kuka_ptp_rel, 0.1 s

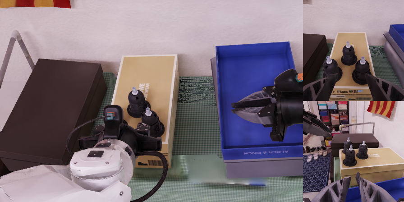R joints 7 -51 -15 -69 82 3 51, 552 -2 213, 17 93 -34, 98 -18 -1, 15. L joints -65 -46 66 -126 -145 -4 42, 509 207 219, 83 3 -56, 2 -100 -3, 46. Camera -2 3 957, 61 18 -78, 11 -98 -14

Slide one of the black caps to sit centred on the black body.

R: GRIP(15.1)
L: PTP_REL {A1 0.55, A2 -0.77, A3 -0.94, A4 -1.03, A5 -0.98, A6 -3.00, A7 2.80}
L: GRIP(45.5)
